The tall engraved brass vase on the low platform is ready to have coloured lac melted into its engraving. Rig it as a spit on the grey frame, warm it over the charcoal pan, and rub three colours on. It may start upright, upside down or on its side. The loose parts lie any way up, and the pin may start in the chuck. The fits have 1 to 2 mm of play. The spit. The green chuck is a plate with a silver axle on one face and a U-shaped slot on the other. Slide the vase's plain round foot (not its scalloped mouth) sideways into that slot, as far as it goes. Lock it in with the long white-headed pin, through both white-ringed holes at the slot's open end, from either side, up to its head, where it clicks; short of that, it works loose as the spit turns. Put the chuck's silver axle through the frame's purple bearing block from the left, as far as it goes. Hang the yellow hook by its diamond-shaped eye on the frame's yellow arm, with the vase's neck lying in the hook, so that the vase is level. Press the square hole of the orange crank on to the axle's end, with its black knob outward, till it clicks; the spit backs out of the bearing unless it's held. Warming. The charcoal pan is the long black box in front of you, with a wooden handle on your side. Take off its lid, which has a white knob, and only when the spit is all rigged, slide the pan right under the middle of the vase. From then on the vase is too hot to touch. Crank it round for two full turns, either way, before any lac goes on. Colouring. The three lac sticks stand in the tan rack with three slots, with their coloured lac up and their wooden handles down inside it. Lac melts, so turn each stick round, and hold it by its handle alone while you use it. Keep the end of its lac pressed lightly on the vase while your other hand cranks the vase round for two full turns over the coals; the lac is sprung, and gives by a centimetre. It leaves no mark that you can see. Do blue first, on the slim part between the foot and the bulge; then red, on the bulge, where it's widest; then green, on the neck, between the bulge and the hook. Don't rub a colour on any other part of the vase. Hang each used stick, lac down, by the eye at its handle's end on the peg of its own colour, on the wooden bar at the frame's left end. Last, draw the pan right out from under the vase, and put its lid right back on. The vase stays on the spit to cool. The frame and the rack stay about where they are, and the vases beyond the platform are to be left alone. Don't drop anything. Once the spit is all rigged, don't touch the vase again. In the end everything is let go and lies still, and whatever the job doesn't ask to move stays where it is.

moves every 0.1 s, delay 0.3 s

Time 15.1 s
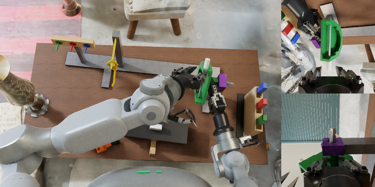C572 R559747343482498598501600502028e584711186 L547719342557560557418535545037e421694270

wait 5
L504503506500503500500
L509507512499505500500
L510514517499503501496
L513516515e510492514
L512515510e508492512
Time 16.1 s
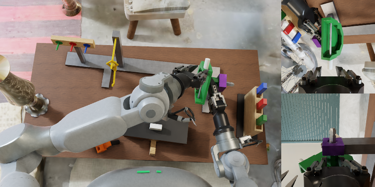C572 R559747343482498598501600502028e584711186 L548719344559559555419535547037e421693271

L509513509
L506508504500501501466
L501504501500501501466
L501501500500501500477
L501501499500500500486
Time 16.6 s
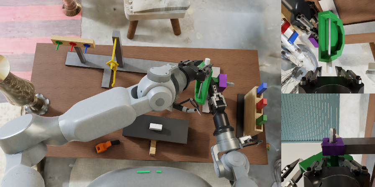C572 R559747343482498598501600502028e584711186 L553725350559560554420535549029e425690276

L500501499500500500486
L501501499500500500486
L501502499
L501502499
L501502499
